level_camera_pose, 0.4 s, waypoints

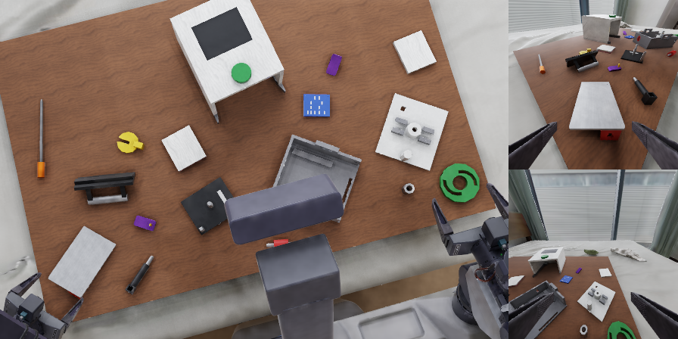R 360 1079 115, -25 42 87, 96 0 27, 95. L -382 1257 -49, 35 71 60, 87 -1 -49, 95. Camera 1342, 0 99 15, 100 0 0
R590770279475542587596500527095 L404814238535571560587499451095

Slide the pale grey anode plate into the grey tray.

L408821244536570561587499450095
